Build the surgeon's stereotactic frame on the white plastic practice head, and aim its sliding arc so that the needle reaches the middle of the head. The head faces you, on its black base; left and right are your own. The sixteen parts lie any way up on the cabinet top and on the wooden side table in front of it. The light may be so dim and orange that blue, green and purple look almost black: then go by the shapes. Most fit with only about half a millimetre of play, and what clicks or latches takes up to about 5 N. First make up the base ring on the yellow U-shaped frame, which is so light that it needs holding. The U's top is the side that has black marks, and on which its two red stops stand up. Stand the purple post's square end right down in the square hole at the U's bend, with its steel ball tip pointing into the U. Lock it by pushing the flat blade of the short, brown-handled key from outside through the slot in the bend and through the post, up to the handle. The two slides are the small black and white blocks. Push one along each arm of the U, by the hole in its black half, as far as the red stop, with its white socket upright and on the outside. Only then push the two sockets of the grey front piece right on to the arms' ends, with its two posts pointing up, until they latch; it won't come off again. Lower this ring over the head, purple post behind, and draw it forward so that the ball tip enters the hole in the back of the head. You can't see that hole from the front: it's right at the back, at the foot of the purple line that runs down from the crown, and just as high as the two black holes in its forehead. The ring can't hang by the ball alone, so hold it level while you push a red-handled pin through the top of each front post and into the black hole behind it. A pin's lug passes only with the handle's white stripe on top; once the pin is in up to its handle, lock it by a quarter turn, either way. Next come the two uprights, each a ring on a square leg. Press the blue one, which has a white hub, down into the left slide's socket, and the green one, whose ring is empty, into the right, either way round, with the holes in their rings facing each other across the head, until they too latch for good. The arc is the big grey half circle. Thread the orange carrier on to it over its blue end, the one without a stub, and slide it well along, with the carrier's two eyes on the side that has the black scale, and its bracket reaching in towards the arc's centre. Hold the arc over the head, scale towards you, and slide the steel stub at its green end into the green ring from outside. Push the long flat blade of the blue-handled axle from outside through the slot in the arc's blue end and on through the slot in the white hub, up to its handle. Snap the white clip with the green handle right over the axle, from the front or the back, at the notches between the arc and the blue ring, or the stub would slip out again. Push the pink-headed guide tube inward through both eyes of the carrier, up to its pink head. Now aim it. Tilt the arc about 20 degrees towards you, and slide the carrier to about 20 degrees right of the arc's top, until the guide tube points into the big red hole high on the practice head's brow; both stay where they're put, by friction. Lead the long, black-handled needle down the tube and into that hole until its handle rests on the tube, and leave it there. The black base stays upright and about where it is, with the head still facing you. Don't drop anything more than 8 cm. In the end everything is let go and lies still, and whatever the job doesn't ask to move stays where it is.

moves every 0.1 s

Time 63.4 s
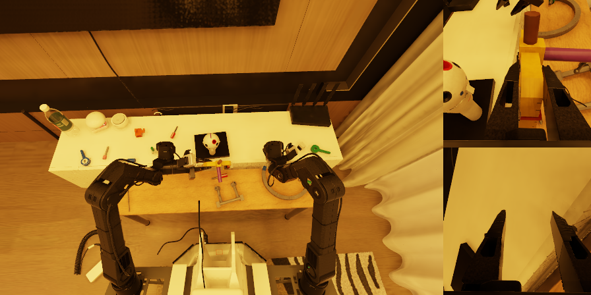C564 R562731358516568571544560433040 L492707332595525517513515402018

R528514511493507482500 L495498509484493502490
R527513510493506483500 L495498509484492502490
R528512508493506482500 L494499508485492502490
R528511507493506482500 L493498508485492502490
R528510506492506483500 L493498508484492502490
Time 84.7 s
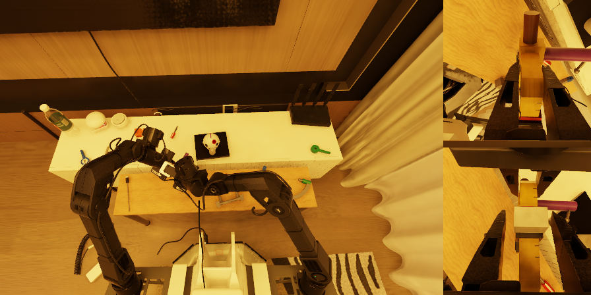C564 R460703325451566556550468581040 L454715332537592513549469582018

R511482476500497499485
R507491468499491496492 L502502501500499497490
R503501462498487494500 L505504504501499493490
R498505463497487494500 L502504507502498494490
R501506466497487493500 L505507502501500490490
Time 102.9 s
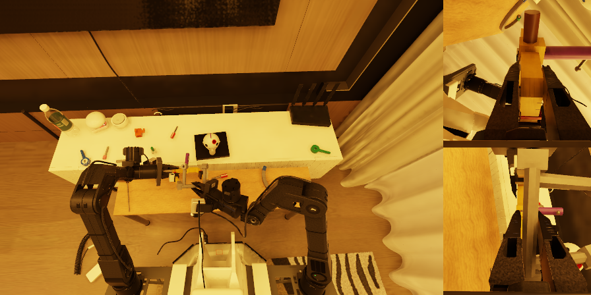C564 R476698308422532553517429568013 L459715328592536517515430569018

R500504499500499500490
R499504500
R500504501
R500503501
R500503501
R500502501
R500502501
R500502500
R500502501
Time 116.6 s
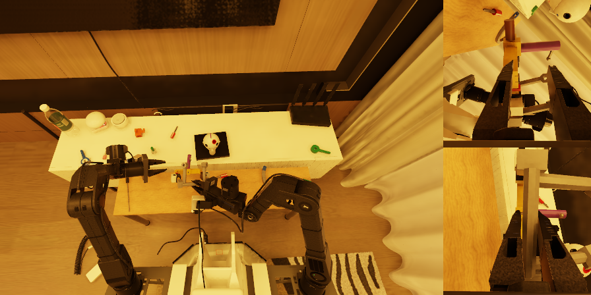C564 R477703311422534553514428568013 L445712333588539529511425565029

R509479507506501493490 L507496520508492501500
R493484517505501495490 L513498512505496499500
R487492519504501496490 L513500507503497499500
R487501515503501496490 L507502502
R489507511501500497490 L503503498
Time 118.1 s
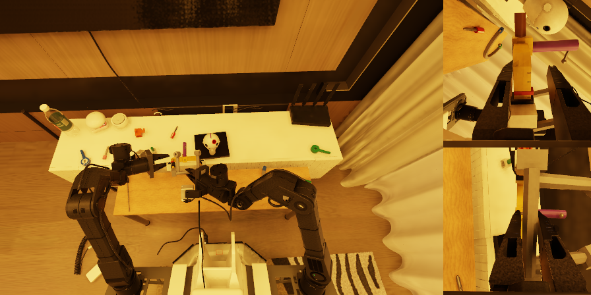C564 R470700322427537557508421561013 L449710339585536538507420560029

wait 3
L507502503500501500500
L512503505
L514502506500503500500
R498498498 L510499503501503500500
R497498498 L510498503
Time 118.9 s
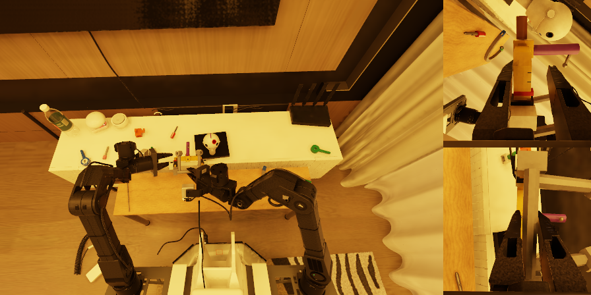C564 R470701323428538558507421561013 L452713341585538537508422562029

R498498498 L510499502
R498498498 L511499502
R498498498 L511499502
R498498498 L511499501
L511499501
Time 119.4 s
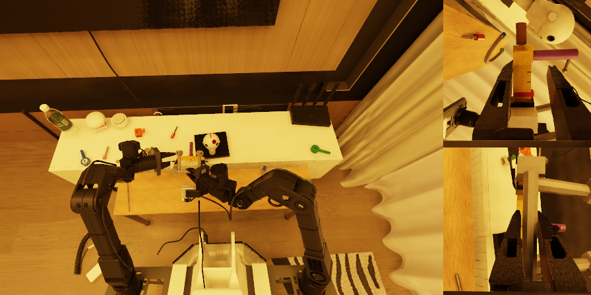C564 R470700323428538558507421561013 L455714342584539537509421561029

L508498501501502498471
L506497500501502498471
L504496500501502499485
L503497499
L503497499
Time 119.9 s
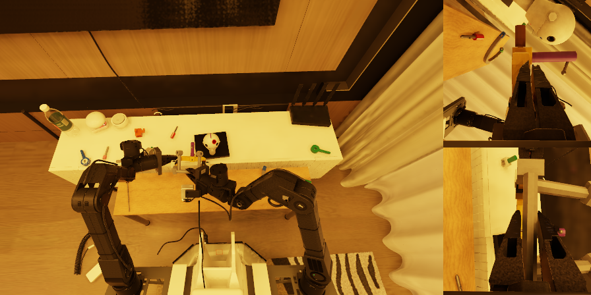C564 R470700323427538557507421561013 L456714343585538537509422562000

L503497499
L503497499
L503498499
L502498499
L502499499
L502499499
hold
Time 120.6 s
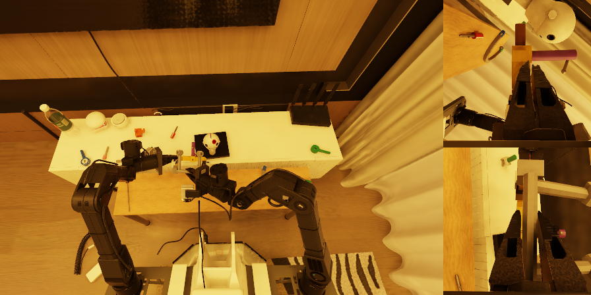C564 R470700323427538558507421561013 L457714343585538536509421561000

hold
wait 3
L496500499500502498514
L493500498499505496514
L490501500498504496511
L489507503496506495518
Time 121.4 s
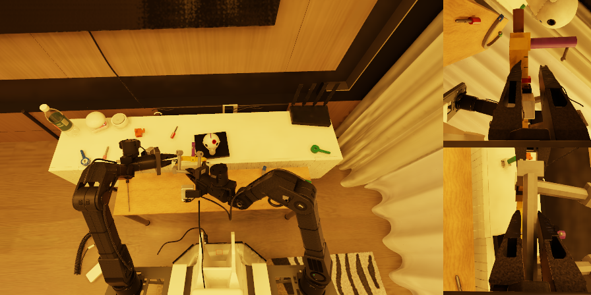C564 R470700322427538557507421561013 L457712341590532529508421561014

L490509505496509493517
L489511508495508493509
L489511507495508494500
L491508507496504498500
L493507507496499501500
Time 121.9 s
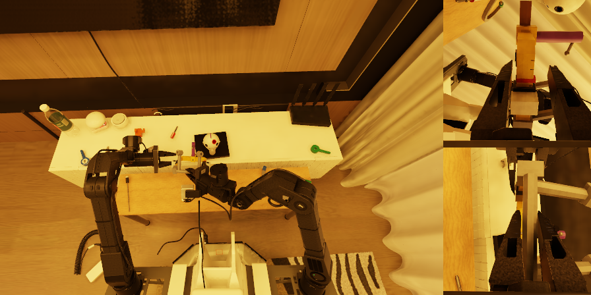C564 R470700322427537557507421561013 L455714341598519511508424564031

L494504505500498502500
L494504504501498502500
L494504503500498503500
L494504502500498503500
L496503501
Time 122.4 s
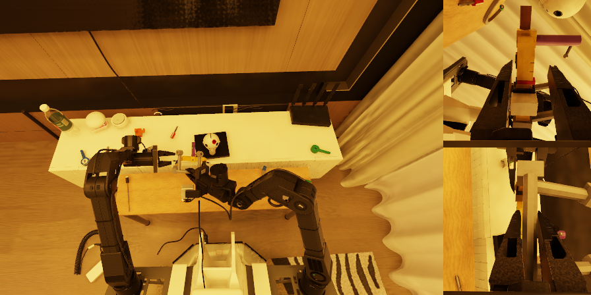C564 R470700322427537557507421561013 L454714342597520512508424564031

L498501501
hold
hold
hold
L508504501499500499500
L515507501
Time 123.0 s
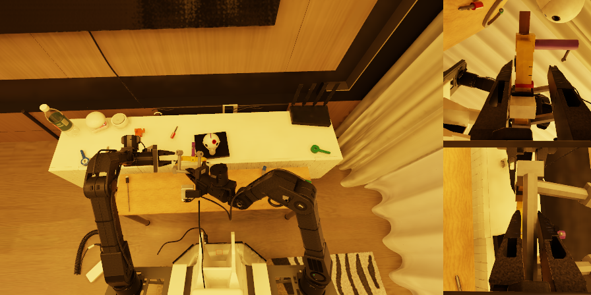C564 R470700322427537557507421561013 L454715343597521513508424564031

L514506498
L513505498
L512505500
L511504500
L510503499
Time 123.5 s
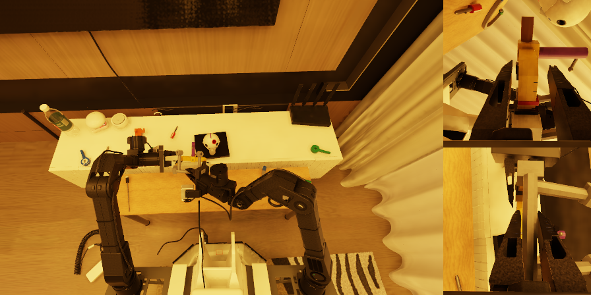C564 R470700322427537557507421561013 L460717343597521513508423564031

L509503500
L509504500
L507504499
L507504499
L507504499
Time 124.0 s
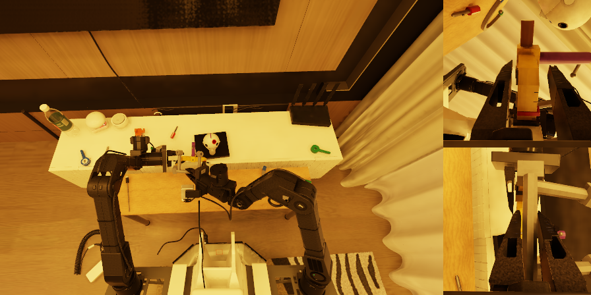C564 R470700322427537557507421561013 L463717343597521513508423563031

L506503499499501500470
L503503499499501500470
L502503499499500499483
L502502500500500499484
L501502499500501500484
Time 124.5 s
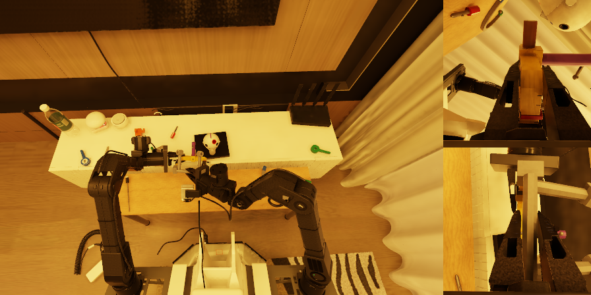C564 R470700323427538557507421561013 L464717343597521513508423564018

L501502499
hold
hold
hold
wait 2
R500500500500500500514
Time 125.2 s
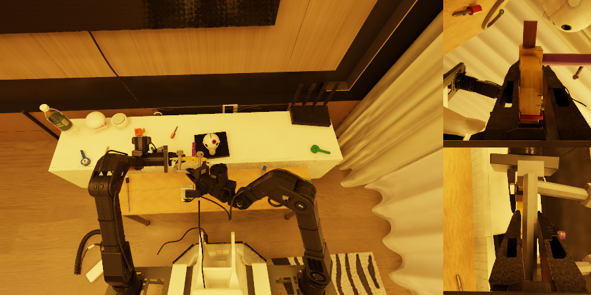C564 R470700323427538557507421561013 L464718343597521512508424565018

R500500500500500500513
R500500500500500500510
L500497500
L500497501
L500497501
R505499495 L500497501
R510496491 L500498501
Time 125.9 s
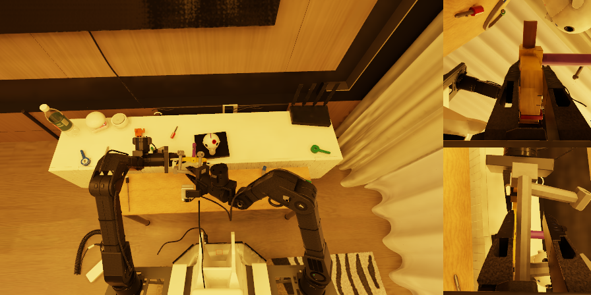C564 R470699322427537558507421560025 L464719343597521512509424565018

R519489485
R524486480
R529491478498497498500 L502492506502499500490
R533497479497494496500 L504485512504499501490
R530501483497494496500 L505482513506500500490
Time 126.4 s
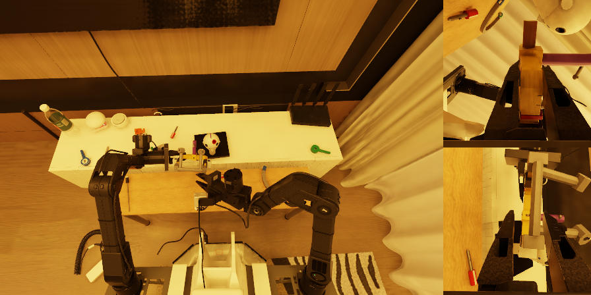C564 R482695313425540553502422563025 L465716346597521514509422562018

R525510490496493495500 L507476516507500500490
R521519495494491493500 L508473519508500501490
R520523498494492492500 L508472519509500501490
R518524501493493493500 L509470520510499501490
R516526502492493494500 L510470520510499501490
